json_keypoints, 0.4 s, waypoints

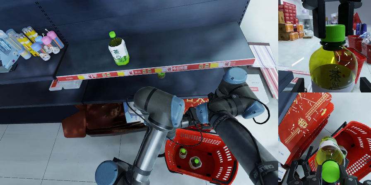R 514 -109 -163, 0 0 -100, -57 -82 0, 29. L 519 -116 -248, 54 -83 -12, -84 -54 0, 87. Camera 71 0 674, 42 35 -83, 38 -91 -19
{"right": {"points": [513.6, -108.4, -42.6, 527.7, -88.4, -162.6, 499.5, -128.7, -162.6]}, "left": {"points": [453.8, -15.7, -233.9, 473.9, -144.7, -248.3, 563.4, -86.5, -248.2]}}

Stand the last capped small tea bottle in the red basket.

{"right": {"points": [513.6, -108.6, -42.6, 519.3, -100.4, -162.6, 507.9, -116.8, -162.6]}, "left": {"points": [411.5, 49.0, -233.5, 431.4, -80.1, -247.9, 521.3, -21.7, -247.9]}}
